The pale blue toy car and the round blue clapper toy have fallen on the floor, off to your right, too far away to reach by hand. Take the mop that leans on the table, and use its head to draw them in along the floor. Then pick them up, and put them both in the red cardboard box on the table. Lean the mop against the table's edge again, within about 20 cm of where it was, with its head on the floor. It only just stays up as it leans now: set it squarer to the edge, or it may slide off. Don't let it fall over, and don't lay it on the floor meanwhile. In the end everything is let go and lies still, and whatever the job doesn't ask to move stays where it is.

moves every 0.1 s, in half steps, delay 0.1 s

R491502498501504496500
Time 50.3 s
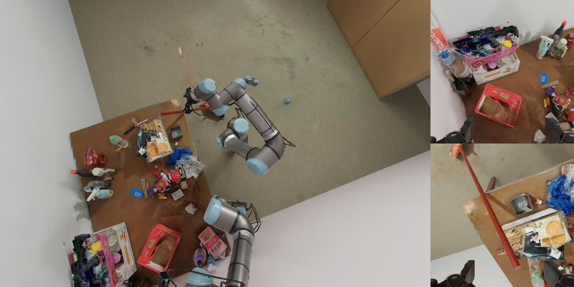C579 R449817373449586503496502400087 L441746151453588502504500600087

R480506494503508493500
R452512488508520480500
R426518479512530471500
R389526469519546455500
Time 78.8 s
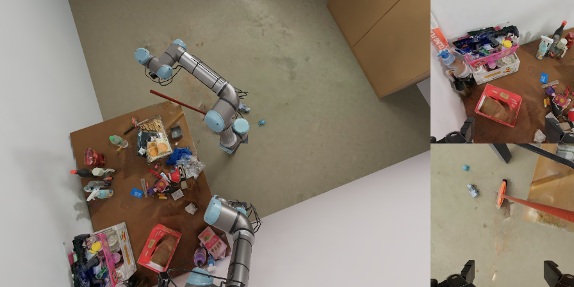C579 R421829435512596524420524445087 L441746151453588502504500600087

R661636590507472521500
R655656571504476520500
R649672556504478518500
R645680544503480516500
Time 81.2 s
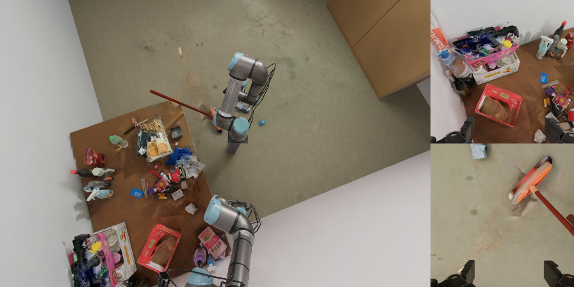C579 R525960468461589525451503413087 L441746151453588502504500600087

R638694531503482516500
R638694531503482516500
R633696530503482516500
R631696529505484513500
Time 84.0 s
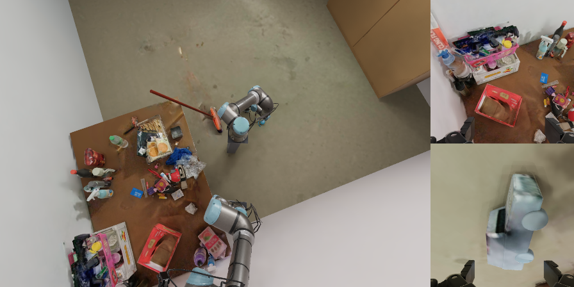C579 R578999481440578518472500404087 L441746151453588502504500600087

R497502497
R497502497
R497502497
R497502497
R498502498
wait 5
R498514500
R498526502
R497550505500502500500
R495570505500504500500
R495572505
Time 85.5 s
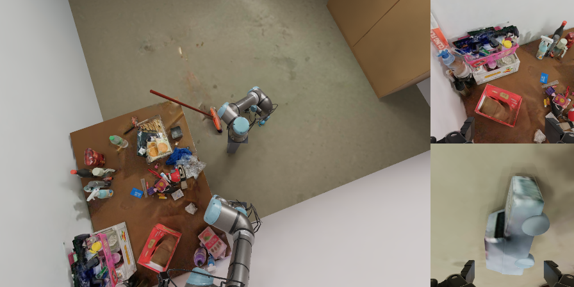C579 R578999481440578518472500404087 L441746151453588502504500600087

R495568503
R496548501500504502460
R498528500500502502460
R498514500500502502460
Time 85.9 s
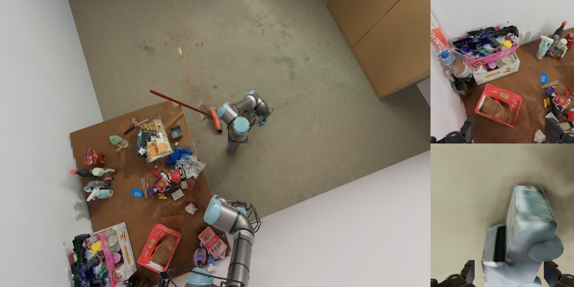C579 R577999482440578519470500405087 L441746151453588502504500600087

R500504500
R500500500500502500460
R500498500500500500460
R500496500500500500460
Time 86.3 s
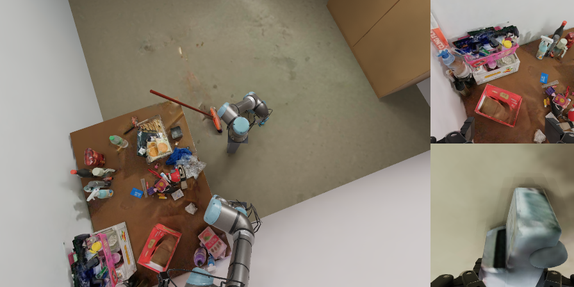C579 R577999482440578519470500405066 L441746151453588502504500600087

R500494500500500500460
R502494500
R502494502
R505494503
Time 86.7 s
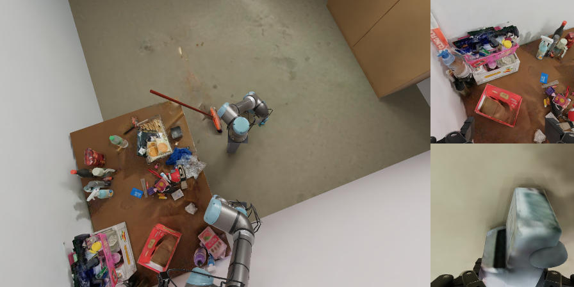C579 R576999481440577519470500405066 L441746151453588502504500600087

R505494505
R505494505
R505496505
R503496503
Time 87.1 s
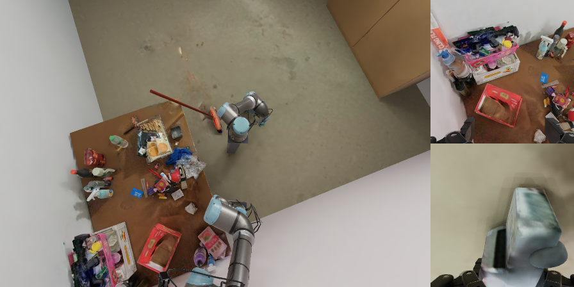C579 R577999481440578519470500405066 L441746151453588502504500600087

hold
hold
hold
R500490502
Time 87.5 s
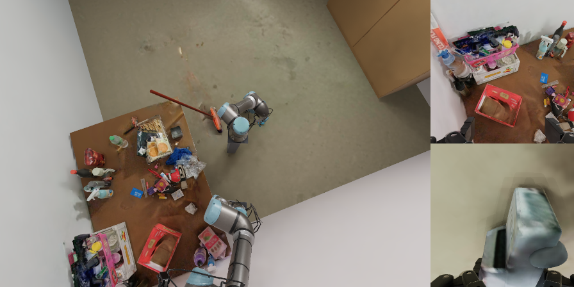C579 R577999482440578519470500405066 L441746151453588502504500600087

R500482502
R498450500
R498422500
R496378499500502498490
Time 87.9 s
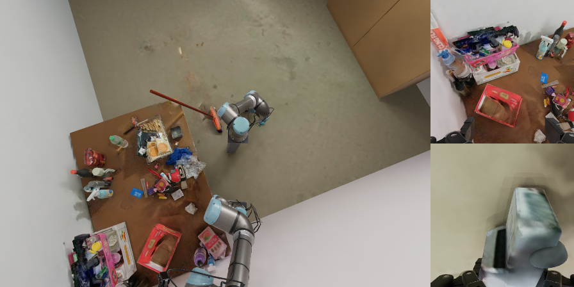C579 R577999482440578519470500405066 L441746151453588502504500600087

R494342499
R485312497497506495490
R478294494494508493490
R467284491492512490490
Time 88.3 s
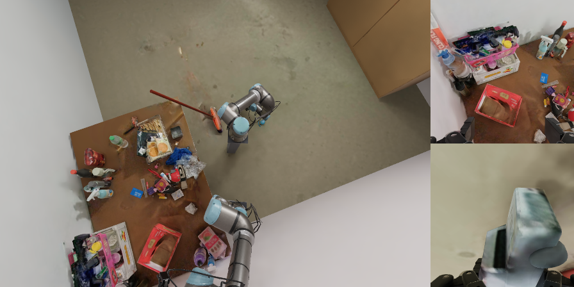C579 R576999482441578520468500405066 L441746151453588502504500600087

R459280489489514486490
R450280486486518483490
R443282484485522479490
R437284483483524477490
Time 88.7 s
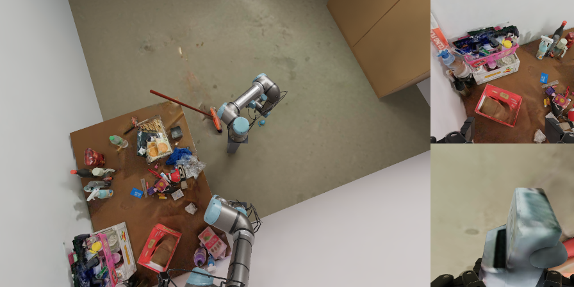C579 R571999481447583519462498408066 L441746151453588502504500600087

R435284481483526477490
R433284482482526475490
R430286480482526475490
R430286480482526475490
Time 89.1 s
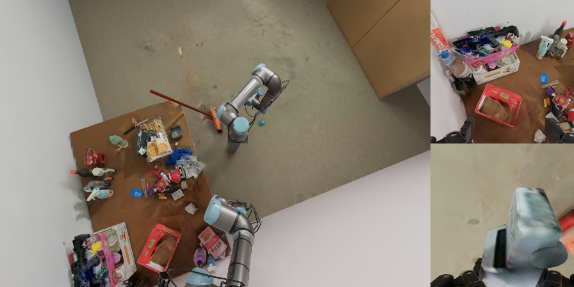C579 R564999479458589518452495412066 L441746151453588502504500600087

R430286480482526475490
R430286480482526475490
R430286480482526475490
R432286480482526475490
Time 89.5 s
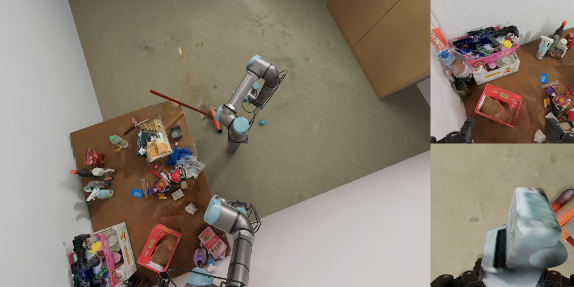C579 R555999477469594515442494419066 L441746151453588502504500600087

R432286480482526475490
R432290480482526475490
R432294480484526475490
R438316481485524477490
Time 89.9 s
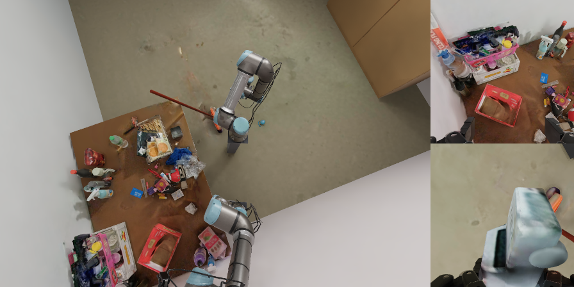C579 R547980475481598510433495426066 L441746151453588502504500600087

R445336483488522480490
R458374487490516484490
R469404488492512490490
R480440492494508493490
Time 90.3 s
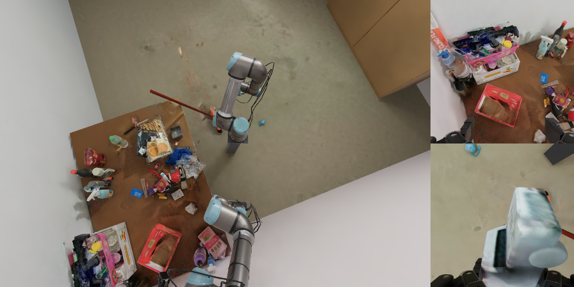C579 R541961473489599507427497432066 L441746151453588502504500600087

R489464494497504497490
R493482497
R498492498
hold
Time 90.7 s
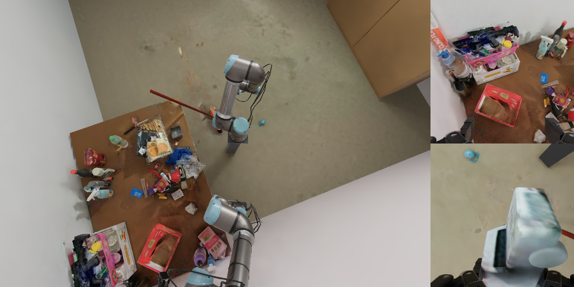C579 R540957472491599506426497433066 L441746151453588502504500600087

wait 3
R493494495
R486486491500498500490
R465464473500494500490
R448442458500492500490
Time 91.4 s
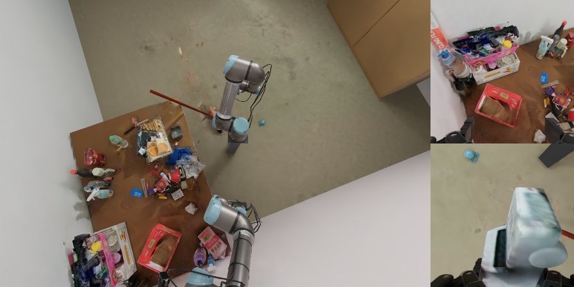C579 R539955472491599506426497433066 L441746151453588502504500600087

R422412435500486498490
R403388419500484498490
R387370404500480498490
R375360394500478498490
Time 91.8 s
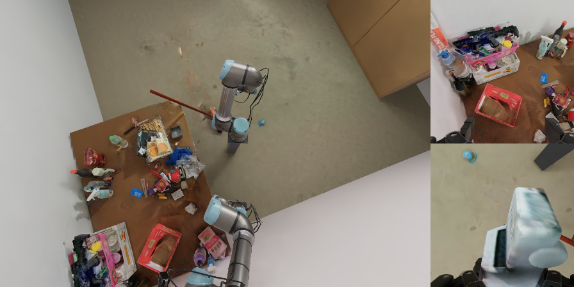C579 R529944464491599505430498429066 L441746151453588502504500600087

R369354387500478498490
R366350384500478498490
R366348382500476498490
R366348382500476498490
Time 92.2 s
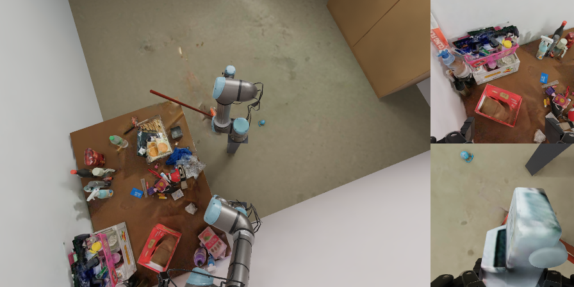C579 R513926451492600504437498422066 L441746151453588502504500600087

R367350377500476498490
R366350374500476498490
R368352371500474498490
R370356364500474498490
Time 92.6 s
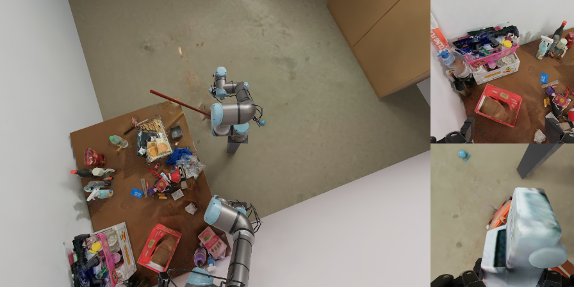C579 R497908436492600503445498416066 L441746151453588502504500600087

R373360358500472500490
R376366351500472500490
R378372342498472502490
R380378336498470502490
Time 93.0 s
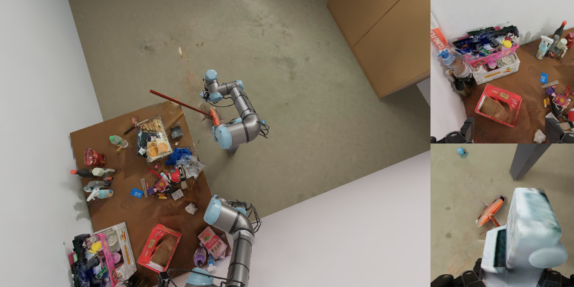C579 R481892419492600502455498411066 L441746151453588502504500600087

R383384329497470505490
R386390322497468505490
R390400315497466507490
R395406308497466507490
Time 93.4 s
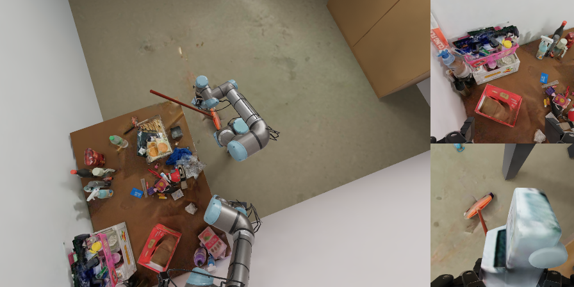C579 R467878398490600500467496406066 L441746151453588502504500600087

R399416301496466509490
R404424296496464509490
R409434290494464510490
R415442285494464511490
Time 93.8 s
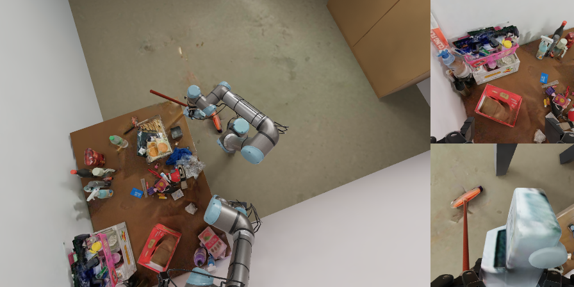C579 R455868375487599497482494402066 L441746151453588502504500600087

R420452280492464512490
R425460277492464512490
R428468274493462514490
R434476271493462514490
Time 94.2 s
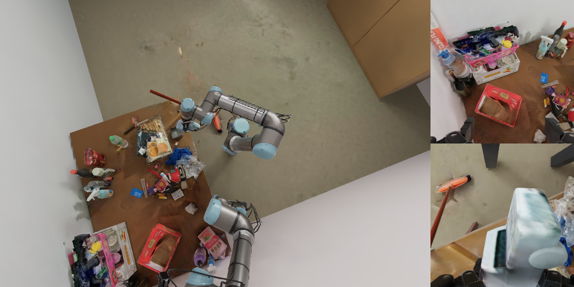C579 R444862345483598491499491400066 L441746151453588502504500600087

R440484270493462514490
R445492266493462514490
R449500265491462514490
R453506265491462514490
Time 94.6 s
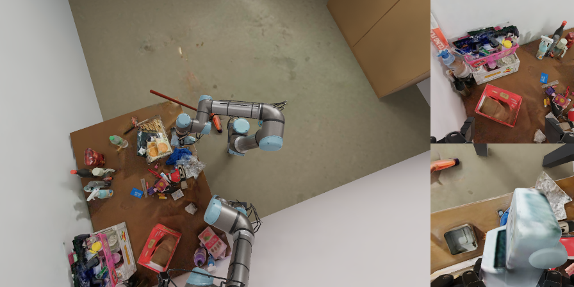C579 R438861321480597486514488402066 L441746151453588502504500600087

R457510264491462516490
R459514263491462516490
R461516263489462517490
R462516261489462517490
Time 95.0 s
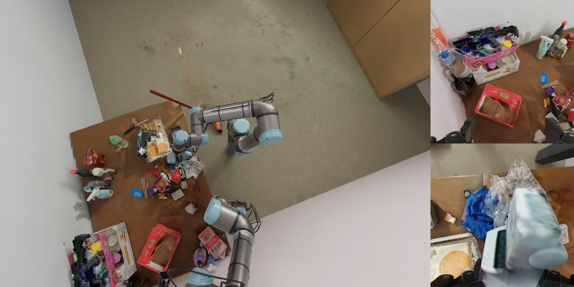C579 R432862293476595479530486406066 L441746151453588502504500600087

R462518261489462517490
R462518261489462517490
R463518262491462516490
R463518262491462516490
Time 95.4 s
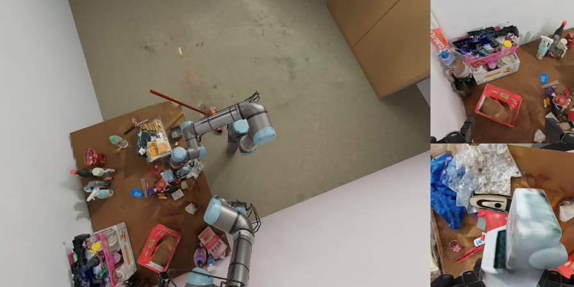C579 R428864264474592471546485412066 L441746151453588502504500600087

R463520262491462516490
R463520262491462514490
R462520261489462515490
R464520260489462515490
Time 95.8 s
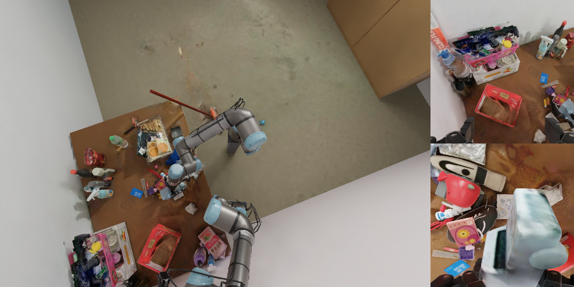C579 R423867236473589463560486421066 L441746151453588502504500600087

R464520260489462517490
R465520262491462516490
R463520262491462516490
R463522262491462516490
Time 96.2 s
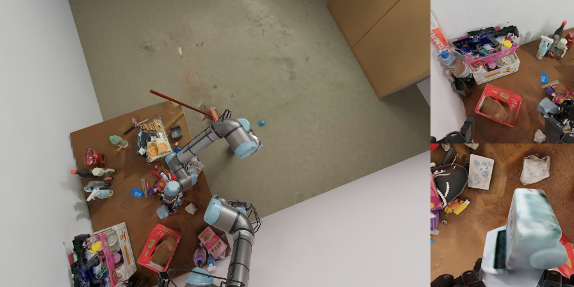C579 R418869208474586456572487432066 L441746151453588502504500600087

R463522262491462516490
R465522262491462516490
R466522266491462516490
R466522268491462516490
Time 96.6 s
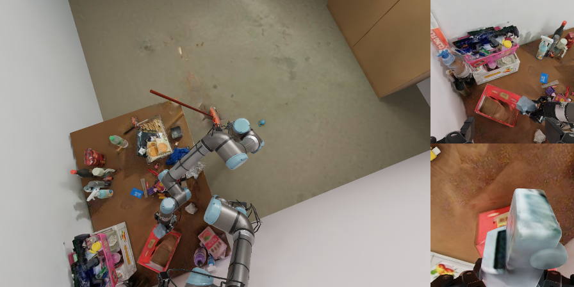C579 R414871179476582449583490445066 L441746151453588502504500600087

R469520292491466514490
R473520311492470512490
R481516355494476510490
R486514390495482507490
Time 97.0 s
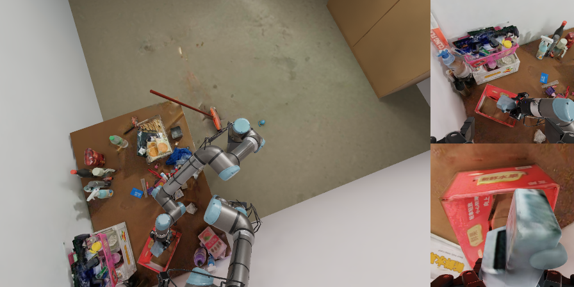C579 R410873154478579443590493457066 L441746151453588502504500600087

R491510430497488505490
R495508458498494502490
R497506478
R499504488
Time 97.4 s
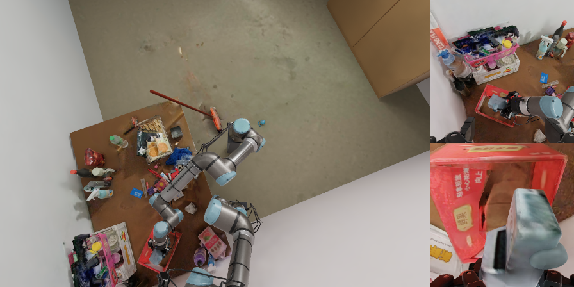C579 R409873147480578441592495461066 L441746151453588502504500600087

R499504494
R499504496
R500504498
R500504498
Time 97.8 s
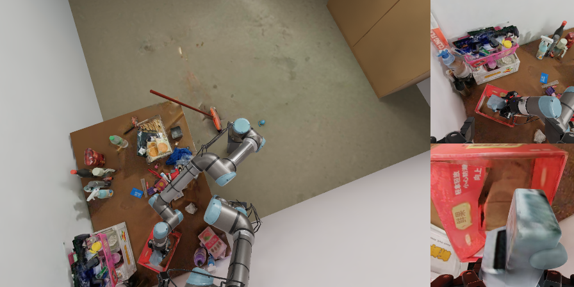C579 R409874146480578441592495462066 L441746151453588502504500600087

R500504498
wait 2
R499510494
R498518490
R492542473500500498490
R487564458
R481586443497500497490
R480604435495500495490
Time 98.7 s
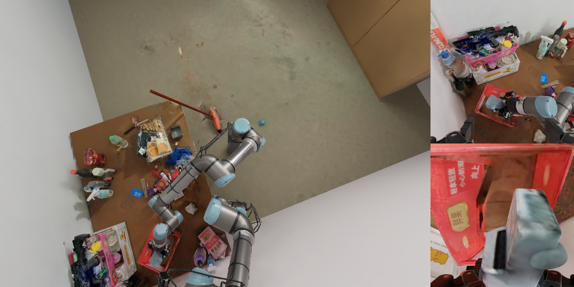C579 R408879142480578441592494462066 L441746151453588502504500600087

R480612435493500495490
R480618437491500496490
R485610448493500495490
R487604458493500497490
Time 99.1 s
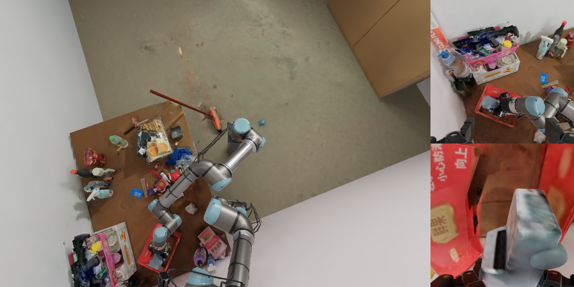C579 R405893134482577438592491462066 L441746151453588502504500600087

R494594471
R496586480500500498490
R499574486
R500562492
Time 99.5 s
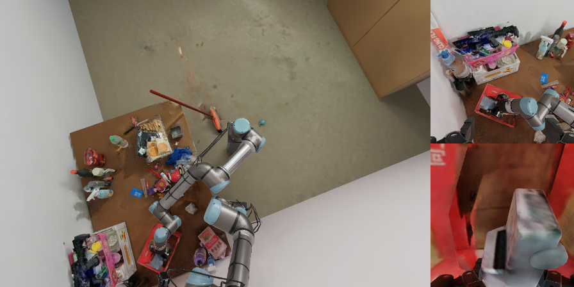C579 R404904131482576437592490462066 L441746151453588502504500600087

R501544494
R502528498
R500514498
R500506500
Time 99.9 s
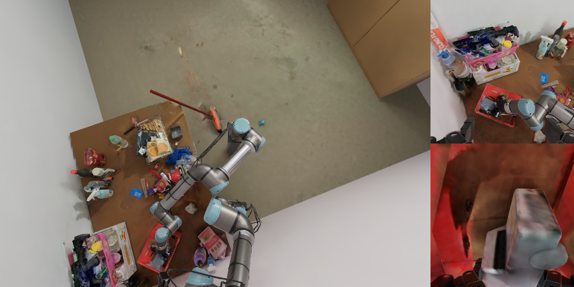C579 R404909130483576438592490462066 L441746151453588502504500600087

hold
hold
hold
R500502500500500500514
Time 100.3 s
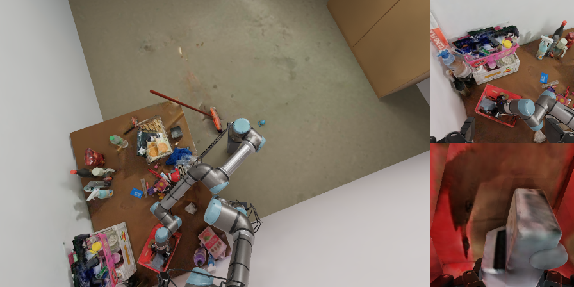C579 R404909130483576438592490462066 L441746151453588502504500600087

R500502500500500500507
R500502500500500500507
R500502500500500500507
R500502500500500500505
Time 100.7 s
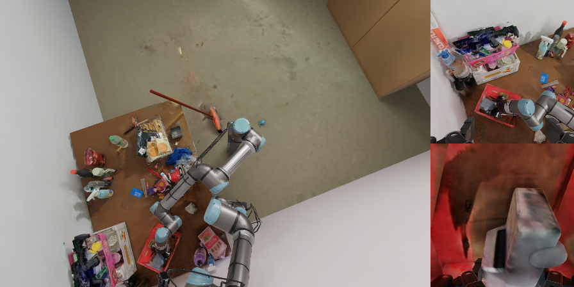C579 R404909130482576438592490462075 L441746151453588502504500600087

hold
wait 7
R500488502
R501476506
R503442514
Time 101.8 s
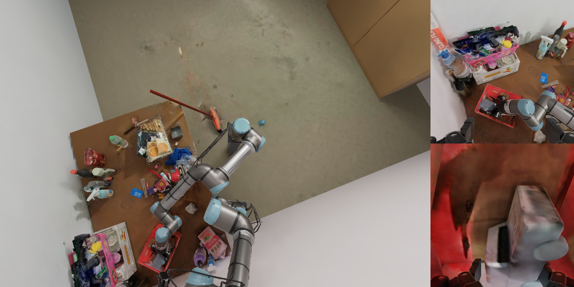C579 R404910130483577438592490462073 L441746151453588502504500600087

R504404520502500502500
R508364535
R511338549504502501500
R518344584508506498514
